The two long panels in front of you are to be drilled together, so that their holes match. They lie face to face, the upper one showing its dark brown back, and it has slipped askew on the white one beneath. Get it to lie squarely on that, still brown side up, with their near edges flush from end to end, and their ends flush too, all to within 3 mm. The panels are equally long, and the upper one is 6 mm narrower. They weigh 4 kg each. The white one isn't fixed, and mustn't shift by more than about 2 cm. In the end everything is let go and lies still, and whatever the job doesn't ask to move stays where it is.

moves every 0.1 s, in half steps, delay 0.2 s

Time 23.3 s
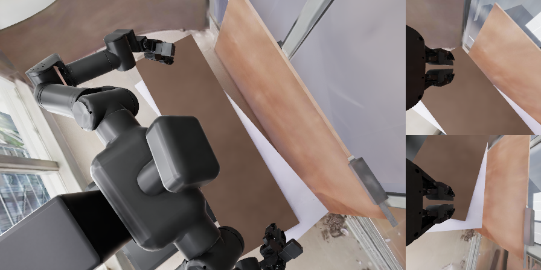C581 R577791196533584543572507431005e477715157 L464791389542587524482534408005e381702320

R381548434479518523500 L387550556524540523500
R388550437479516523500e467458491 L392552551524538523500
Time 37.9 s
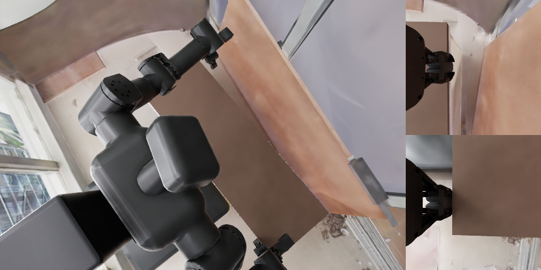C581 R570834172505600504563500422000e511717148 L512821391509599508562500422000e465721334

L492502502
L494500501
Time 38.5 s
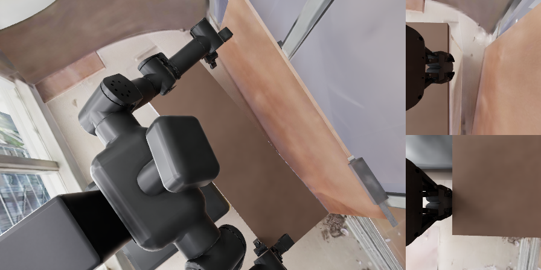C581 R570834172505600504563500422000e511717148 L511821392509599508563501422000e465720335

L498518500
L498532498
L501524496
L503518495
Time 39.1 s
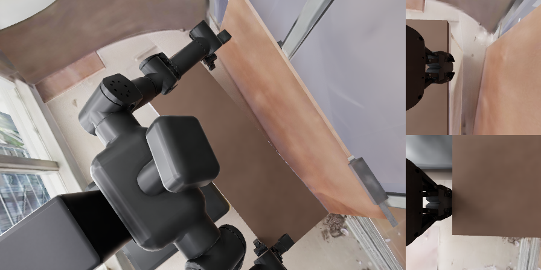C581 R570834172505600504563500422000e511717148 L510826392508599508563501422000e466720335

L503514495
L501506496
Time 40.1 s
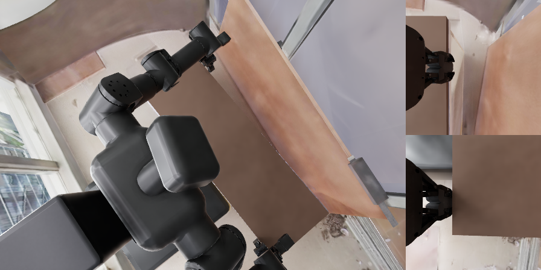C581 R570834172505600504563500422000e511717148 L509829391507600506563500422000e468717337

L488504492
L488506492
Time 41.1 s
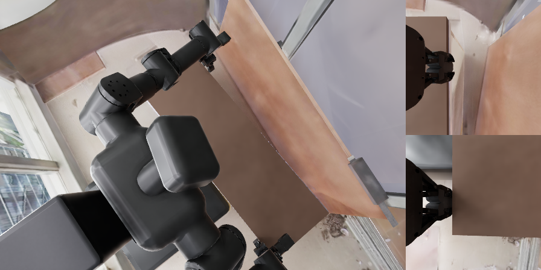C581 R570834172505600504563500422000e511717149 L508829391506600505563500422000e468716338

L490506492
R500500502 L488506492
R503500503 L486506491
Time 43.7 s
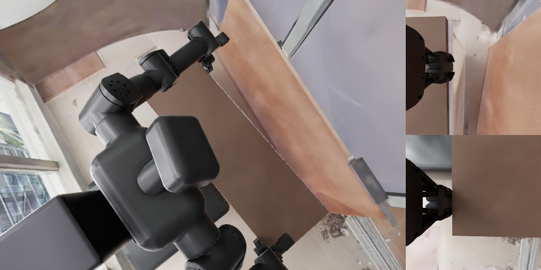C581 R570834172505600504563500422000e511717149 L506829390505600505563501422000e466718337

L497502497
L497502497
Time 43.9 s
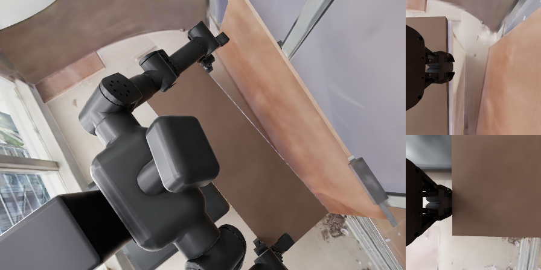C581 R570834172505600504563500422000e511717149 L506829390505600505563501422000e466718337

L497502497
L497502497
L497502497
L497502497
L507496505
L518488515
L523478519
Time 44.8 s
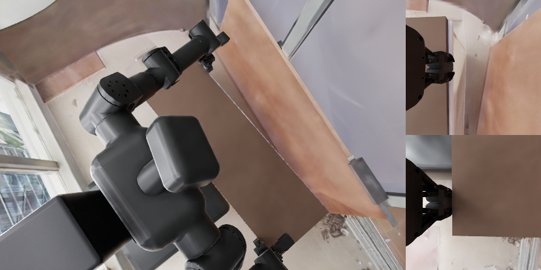C581 R570834172505600504563500422000e511717149 L506829390503600504563501423000e469715339

L521414514
L491420498503502495500
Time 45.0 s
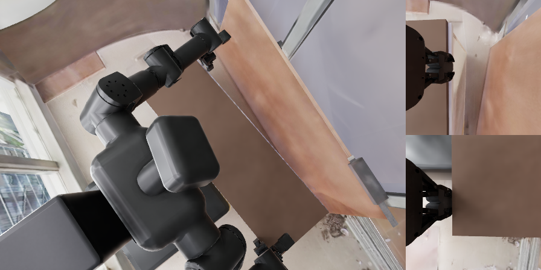C581 R570834172505600504563500422000e511717149 L507825391503600503563501423000e470714339

L460438476
L429462458
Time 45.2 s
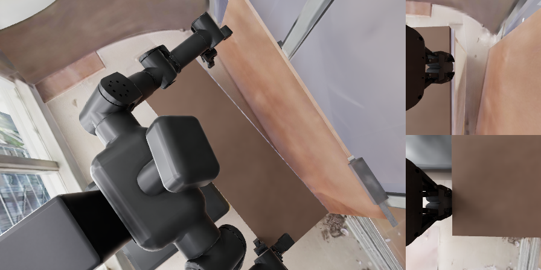C581 R570834172505600504563500422000e511717149 L507817391503600503563501423000e464717339

L411466448e331504522
L385476427e318512492
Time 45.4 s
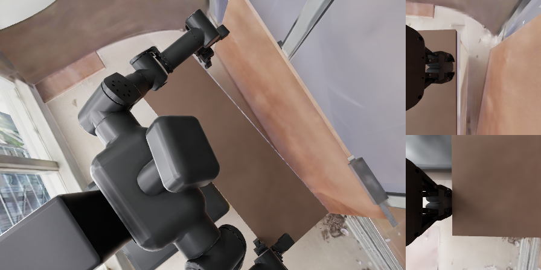C581 R570834172505600504563500422000e511717149 L503814388503600503564501423000e455720339

L362484414e311516462
L346498405e310508440
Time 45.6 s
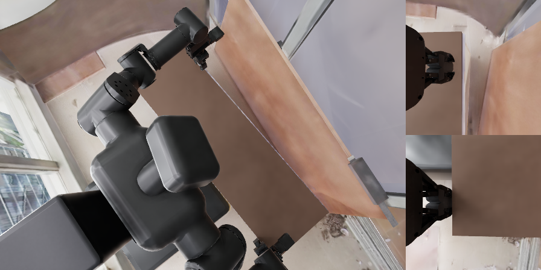C581 R570834172505600504563500422000e511717149 L496812385504600504564501423000e443721340

L354514414
L377518425502498498500
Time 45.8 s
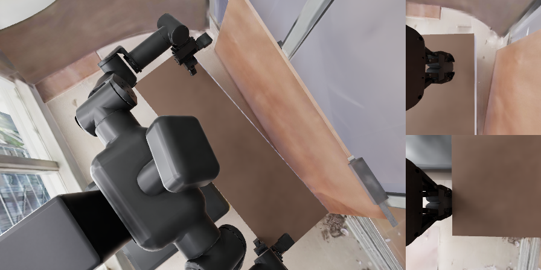C581 R570834172505600504563500422000e511717149 L482811376504600504563501422000e426722336

L375520426
L381520426e375432452
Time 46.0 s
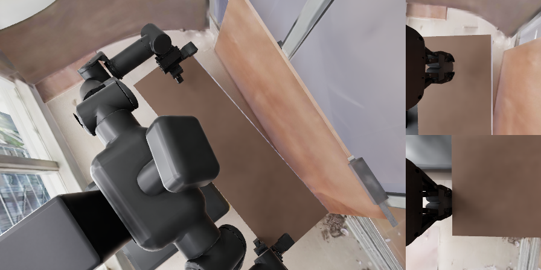C581 R570834172505600504563500422000e511717149 L467813367504600504563501422000e410721330

L384518432e391426455
L395516435
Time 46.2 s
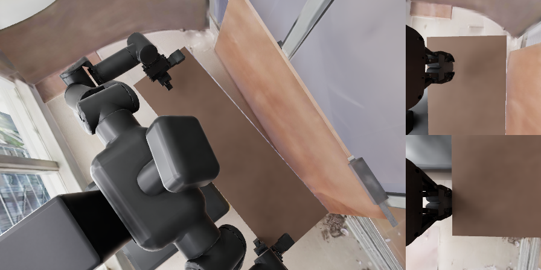C581 R570834172505600504563500422000e511717149 L455816359504600504563500423000e397717324

L404516439
L419512448
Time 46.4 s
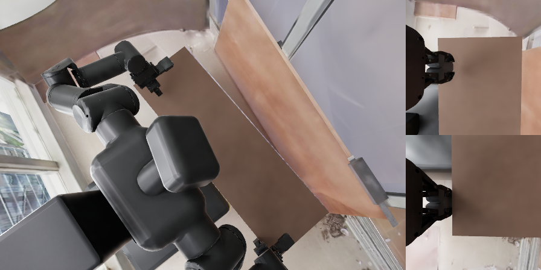C581 R570834172505600504563500422000e511717149 L443818352504600504563500423000e387709319

L425512449
L461504472
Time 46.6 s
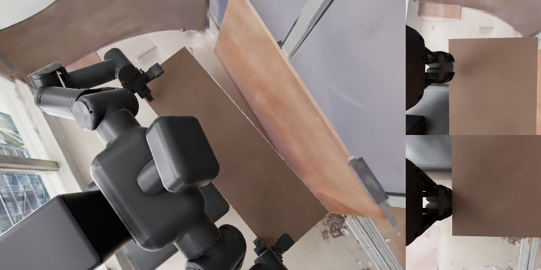C581 R570834172505600504563500422000e511717149 L433820347503600504563501422000e380704314

L494498493
L521494510503498495500
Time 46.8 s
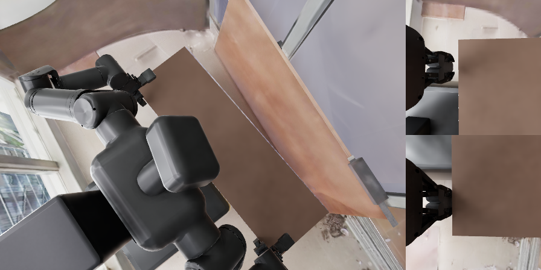C581 R570834172505600504563500422000e511717149 L425821342503600503563501422000e376700311

L521496510503498495500
L520496508
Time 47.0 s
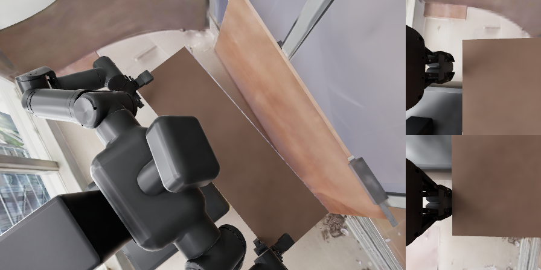C581 R570834172505600504563500422000e511717149 L423821341502600503563501423000e376699310

L520496508
L514498507
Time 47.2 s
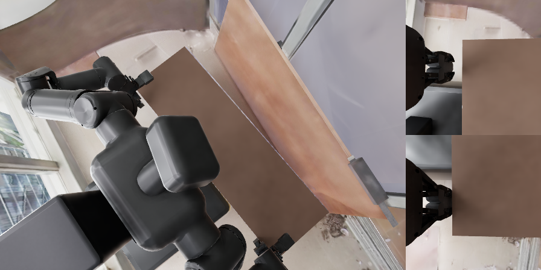C581 R570834172505600504563500422000e511717149 L424821341503600504564501423000e376699310

L507498505
L504500501
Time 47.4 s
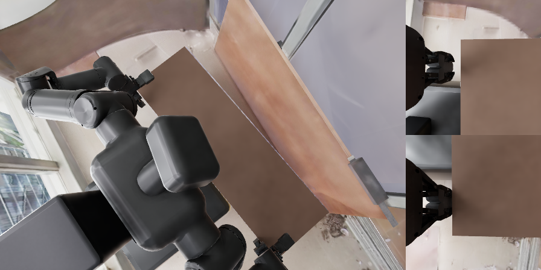C581 R570834172505600504563500422000e511717149 L425821341504600504564501423000e376699310

hold
hold
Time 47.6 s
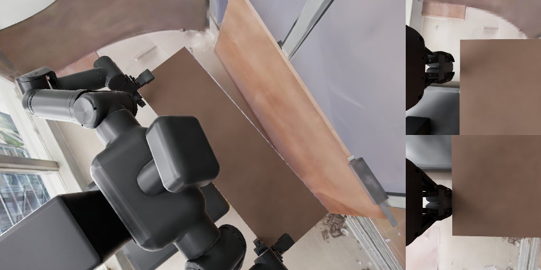C581 R570834172505600504563500422000e511717149 L425821342504600504564501423000e376699310

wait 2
L500526500
L498548500
L497550497
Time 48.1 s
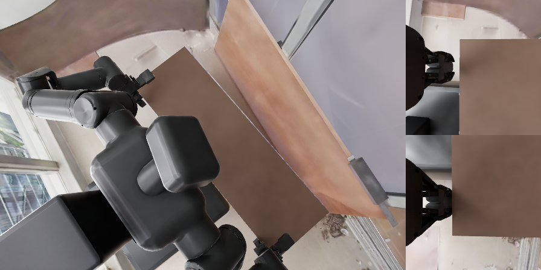C581 R570834172505600504563500422000e511717149 L426822342505600505564501423000e376700310

L500536498
L502530500
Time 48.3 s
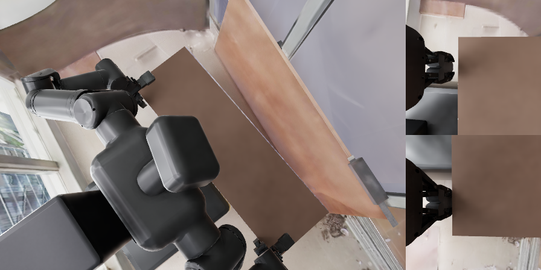C581 R570834172505600504563500422000e511717149 L425826342504600505564501423000e378702310

L503526503
L505522503
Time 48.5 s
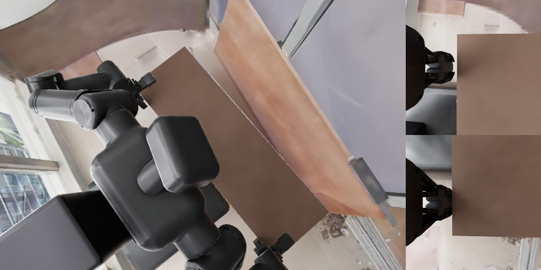C581 R570834172505600504563500422000e511717149 L426830342504600505564501423000e379704311

L503516503
L505508505
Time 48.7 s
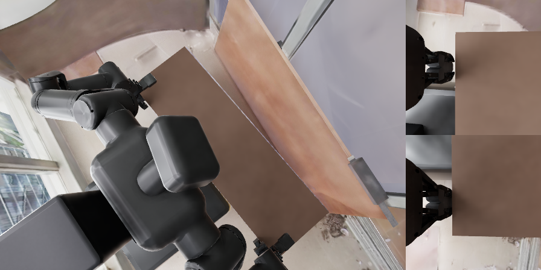C581 R570834172505600504563500422000e511717149 L426832342504600505564501423000e380705311

L506504507
L508500506
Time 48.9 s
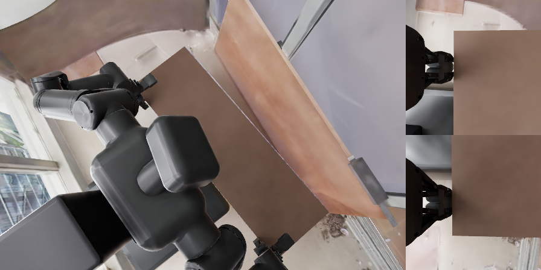C581 R570834172505600504563500422000e511717149 L426834342505600505564501423000e381706311

L505500505
L508500508
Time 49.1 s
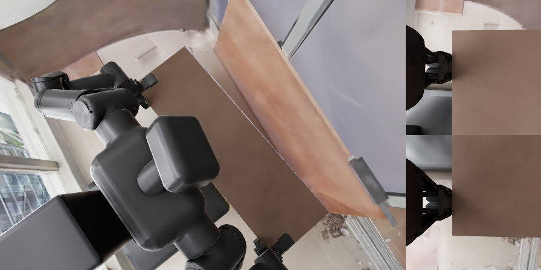C581 R570834172505600504563500422000e511717149 L427834343504600504564501423000e381707312

L511500512
L511498512
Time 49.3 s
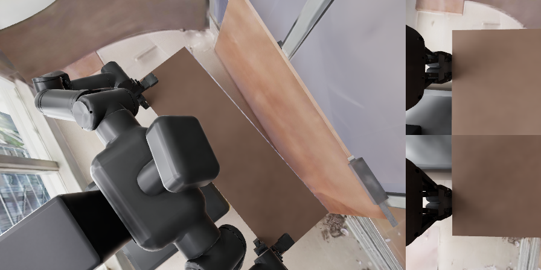C581 R570834172505600504563500422000e511717149 L427834343504600504564501423000e382707312

L511496512
L511496512
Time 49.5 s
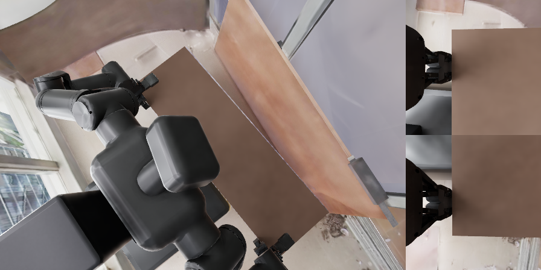C581 R570834172505600504563500422000e511717149 L427834343503600503564500423000e382708312

L511496512
L511496512
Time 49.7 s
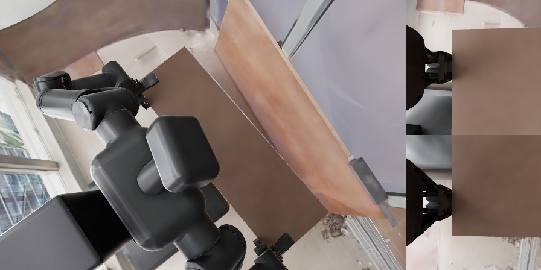C581 R570834172505600504563500422000e511717149 L427834343503600503564500423000e382708312

L508496510
L508498508
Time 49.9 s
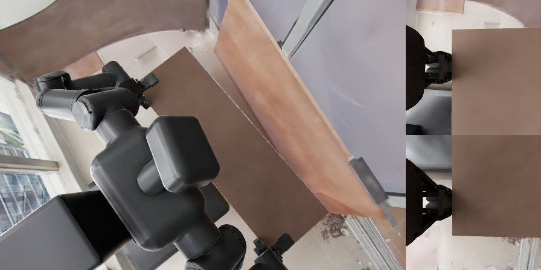C581 R570834172505600504563500422000e511717149 L427834343503600503564500423000e382708312

L506498507
L505498505
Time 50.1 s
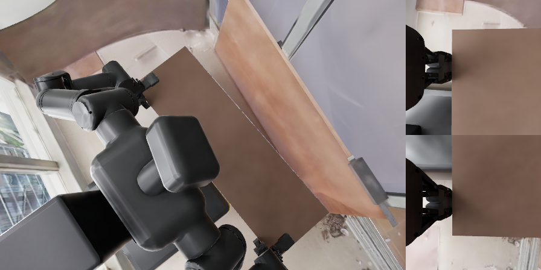C581 R570834172505600504563500422000e511717149 L428834343504600504564500423000e382708312

L505498505
L505498505
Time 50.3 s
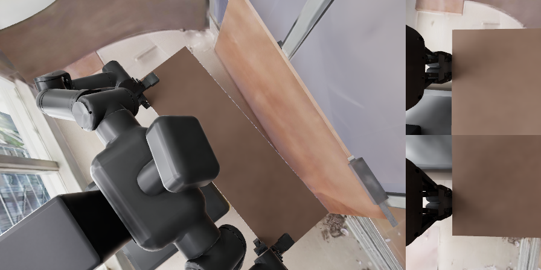C581 R570834172505600504563500422000e511717149 L428834343504600504564501423000e382708312

L505498505
L505498505
L503498505
L505498505
L505498505
L505498505
L505498505
R492500494 L493500495
R484500485 L482500485
R480484482 L478484482
R476468477 L474470477
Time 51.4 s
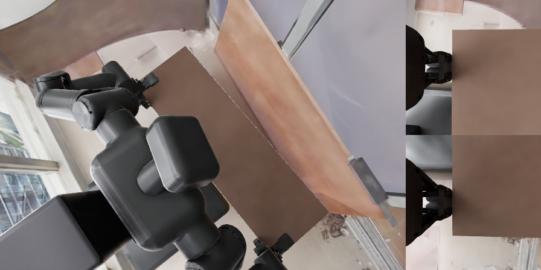C581 R570834172505600505563500422000e511717148 L428834343505600505564501423000e382707312

R481434478 L475438479
R485406481 L478410484
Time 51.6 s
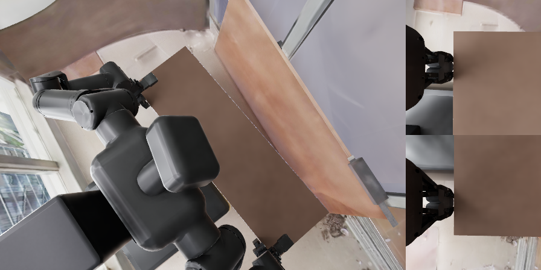C581 R569832172506600506563500423000e509715147 L428831343506600506564501423000e380705311

R495418485503500493540 L482420492505502497540
R497444486509500486540 L482446492512502489540
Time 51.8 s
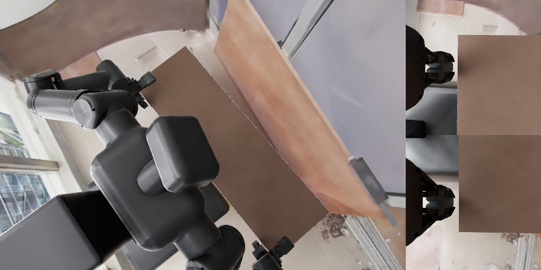C581 R567824171505600506563501422000e506712144 L427824342506600505564500423000e377701310

R486452483515500482540 L478454482513500483540
R490444482518500478540 L478446484516500480540e463432418
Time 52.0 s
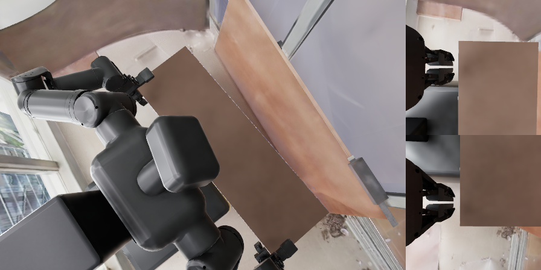C581 R569816172510599509563500423015e502708142 L428816343510599510563501423015e373695307

R488442476515502476540 L474444483518498480540e472430410
R487442478516502478536 L476444483518498480536
